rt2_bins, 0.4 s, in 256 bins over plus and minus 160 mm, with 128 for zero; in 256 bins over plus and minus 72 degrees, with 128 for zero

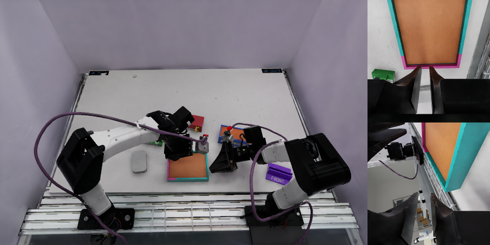R 164 -93 78, -3 95 -31, 0 -31 -95, 22. L 208 46 87, -1 -30 -95, -100 4 0, 16. Camera -172 7 881, 56 1 -83, -2 -100 -2

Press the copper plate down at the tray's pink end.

0 127 129 128 127 128 129 188 127 129 123 129 129 128 255
